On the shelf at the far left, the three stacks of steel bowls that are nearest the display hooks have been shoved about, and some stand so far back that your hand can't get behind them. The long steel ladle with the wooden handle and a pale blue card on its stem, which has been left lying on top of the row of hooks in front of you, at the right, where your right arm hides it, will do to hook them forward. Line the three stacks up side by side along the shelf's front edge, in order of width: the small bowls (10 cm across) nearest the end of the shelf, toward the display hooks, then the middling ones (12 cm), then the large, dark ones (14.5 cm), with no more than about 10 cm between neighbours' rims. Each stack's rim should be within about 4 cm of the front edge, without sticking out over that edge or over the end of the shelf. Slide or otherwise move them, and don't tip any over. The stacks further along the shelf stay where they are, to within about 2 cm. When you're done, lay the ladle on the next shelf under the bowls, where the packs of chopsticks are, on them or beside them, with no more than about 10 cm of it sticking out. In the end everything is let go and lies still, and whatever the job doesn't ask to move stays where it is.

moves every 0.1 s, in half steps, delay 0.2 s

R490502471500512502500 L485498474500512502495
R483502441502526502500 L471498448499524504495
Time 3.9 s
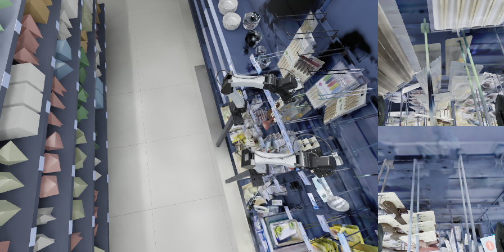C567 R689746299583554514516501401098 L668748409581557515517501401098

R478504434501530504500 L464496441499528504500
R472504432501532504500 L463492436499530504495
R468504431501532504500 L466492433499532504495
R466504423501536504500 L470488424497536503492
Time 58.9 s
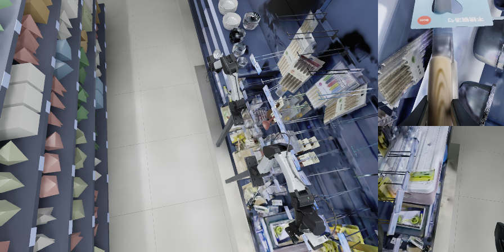C567 R642752204525564427405501468098 L582838536561552559536415538019

L488606518532510542490
L491602523534512542490
L498596528537514543490
L501588533539514544490
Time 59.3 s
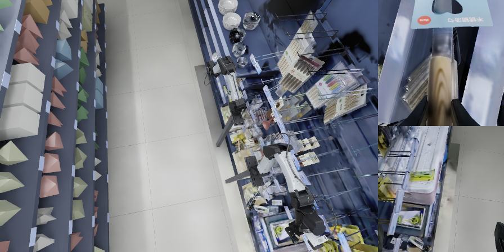C567 R642752204525564427405501468098 L581854535557555560547417531019

L505586532541516544490
L508586530543516545490
L513584532547516545490
L521580533549518546490
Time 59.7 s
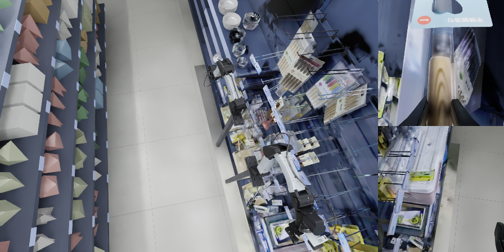C567 R642752204525564427405501468098 L584867538555555563559421518019

L534570538548520544490
L545558547546520541490
L543544547545518537490
L545530553536514531490
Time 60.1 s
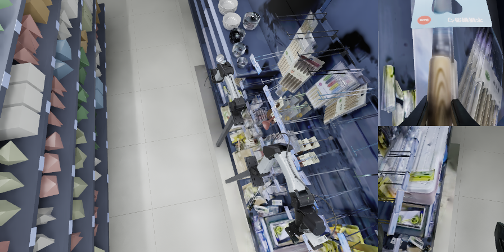C567 R642752204525564427405501468098 L589879541554554565569428503019

L543520553527510527490
L540516552519508523490
L527514537516504520490
L521524523507502516490
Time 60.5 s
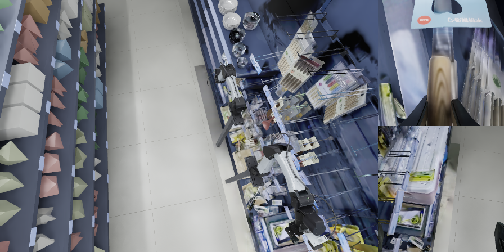C567 R642752204525564427405501468098 L599882549556551566574434488019

L517536508501500515490
L515540505497498514490
L508538502497498512490
L503534503499496512490
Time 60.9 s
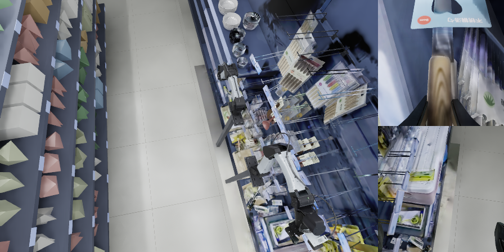C567 R642752204525564427405501468098 L605881555557552564576437484019

L505530503500498510490
L507530504500498510490
L507530504500498510490
L505532503500498510490
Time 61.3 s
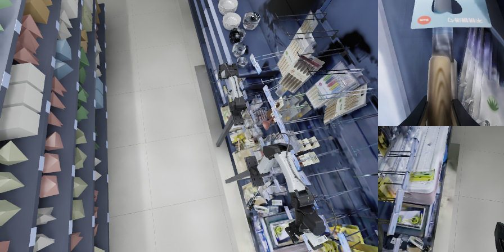C567 R642752204525564427405501468098 L607882556556554562576437486019

L505534503500496510490
L500532500502496511490
L497530497502496511490
L493528496504496509490
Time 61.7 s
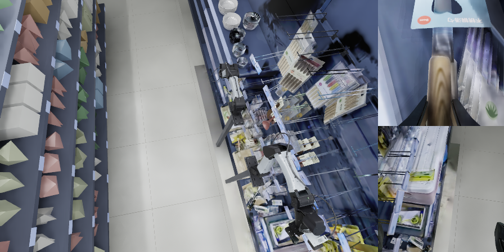C567 R642752204525564427405501468098 L609883557556556561577437487019

L490526498506496510490
L490522500508496510490
L490522500508496510490
L492520500508498508490
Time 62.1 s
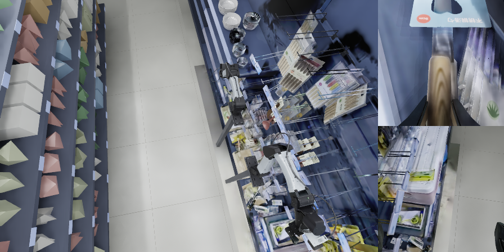C567 R642752204525564427405501468098 L610884557556558560577437488019

L494512501507500506490
L497502505507500506490
L498494508
L499494506
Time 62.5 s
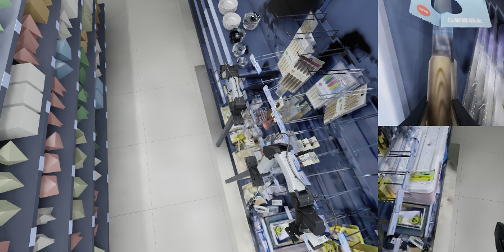C567 R642752204525564427405501468098 L609887556553559561579440489019

L501494504
L502494502
L502496500
L502496500
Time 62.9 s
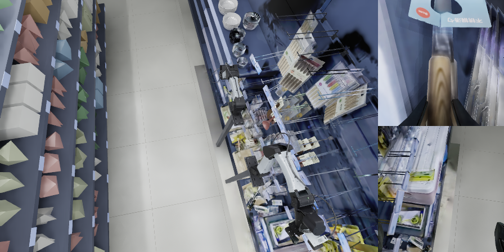C567 R642752204525564427405501468098 L608887557552558562580441488019

L502496500
L502496500
L502496500
L502496500500502498536
L502496500500502498536
L502498498498500498529
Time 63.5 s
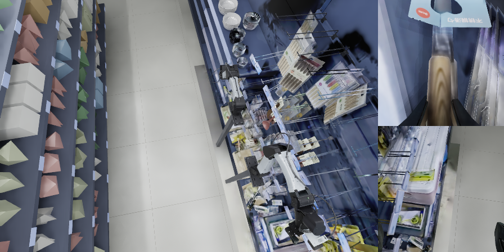C567 R642752204525564427405501468098 L608887557552558562580442488022

L498508491492498498500
L498512489490498498500
L498512489490498498500
L498512489490498498500
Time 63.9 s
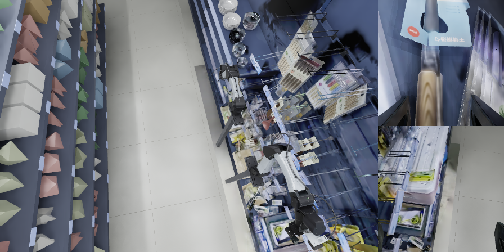C567 R642752204525564427405501468098 L609885558553556564580442484054

L487506493492496498513
L478502497494494499513
L459500501494490501515
L438498504496486501508
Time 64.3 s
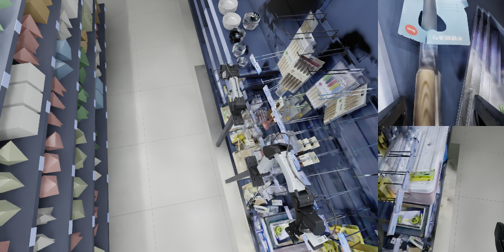C567 R642752204525564427405501468098 L609885558554555563579441484063

L410490510497480503505
L390482516499476504500
L412478517502480502500
L426466520503484503500
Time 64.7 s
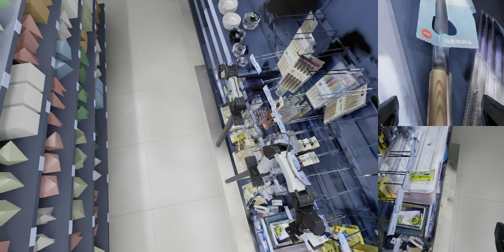C567 R642752204525564427405501468098 L600885558551556565580440489074

L437456523505486503500
L439452525507486504500
L441454524507486504500
L434448522507486504500
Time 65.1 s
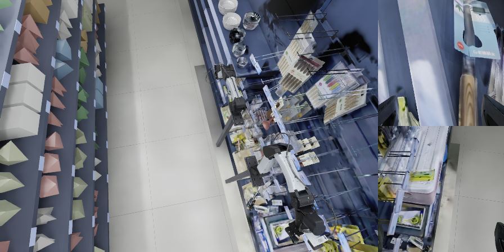C567 R642752204525564427405501468098 L593883559547556568580441493074

L428442519507484504500
L443450516505488503500
L457458517505490503500
L475472513503494503500
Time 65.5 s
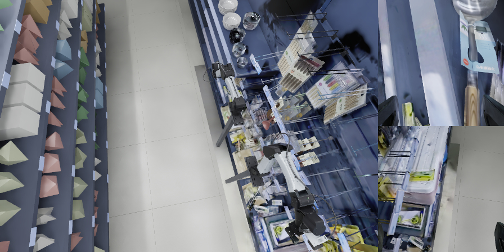C567 R642752204525564427405501468098 L584877561543554572581441496074

L486484507
L488484508
L488484508
L488484508
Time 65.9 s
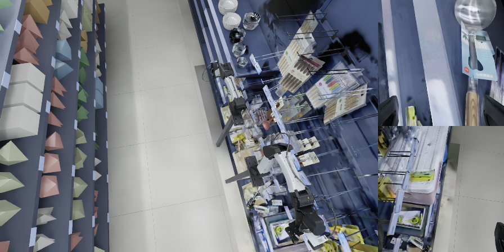C567 R642752204525564427405501468098 L582876562542554573581441496074

L488486508
L491492504
L494500501
L497504497
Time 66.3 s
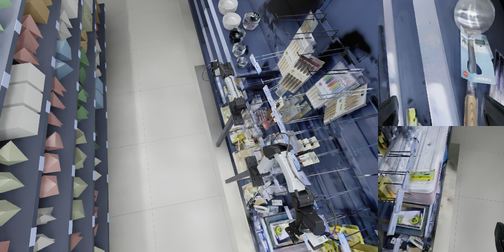C567 R642752204525564427405501468098 L582874563541553574582442496074

L499504496
L501504496
hold
hold
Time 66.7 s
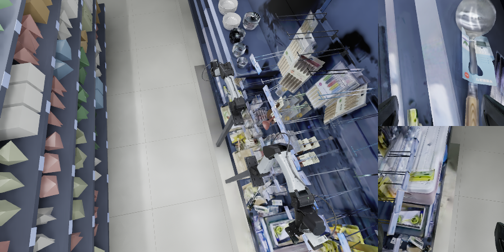C567 R642752204525564427405501468098 L581874562540554574582442498074

hold
hold
hold
hold
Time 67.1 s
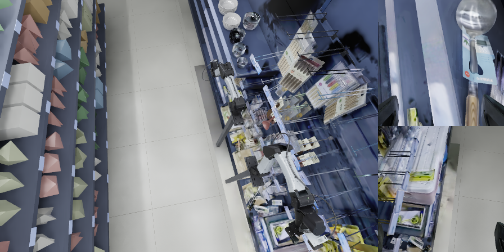C567 R642752204525564427405501468098 L581874562540554574582442498074

hold
hold
hold
hold
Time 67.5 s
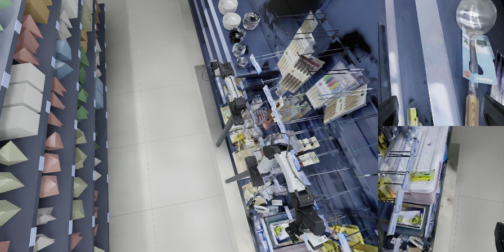C567 R642752204525564427405501468098 L581874562540554574582442498074

hold
hold
hold
hold
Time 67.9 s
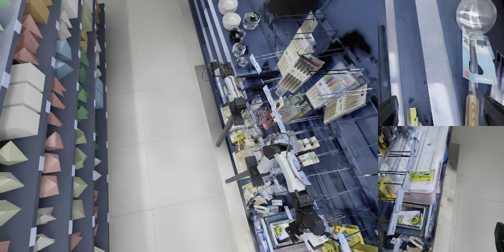C567 R642752204525564427405501468098 L581874562540554574582442498074

done
